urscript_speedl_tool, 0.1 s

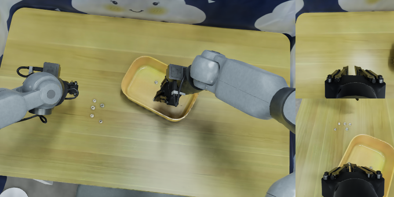R 26 1239 379, -43 90 1, 3 0 100, 8. L -246 1241 431, 5 91 42, 99 0 -12, 20. Camera 1333, 0 96 29, 100 0 0

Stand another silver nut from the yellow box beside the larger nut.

speedl(in_tool([0.122, -0.032, 0.034, 0.00, 0.00, 0.00]), a=5) # right
rq_move(250) # right
speedl(in_tool([0.000, 0.000, 0.000, 0.00, 0.00, 0.00]), a=5) # left
rq_move(196) # left
